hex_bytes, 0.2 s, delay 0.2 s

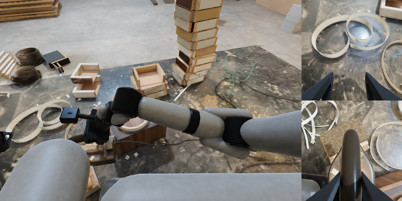R -213 451 258, -61 79 -7, -12 0 99, 25. L -576 512 299, -23 58 78, 96 0 29, 44. Base. Camera 740, 0 72 69, 100 1 0

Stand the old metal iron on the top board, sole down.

8AA7E99178487EE7A4FFF8257FA7F880180B80C810800800800
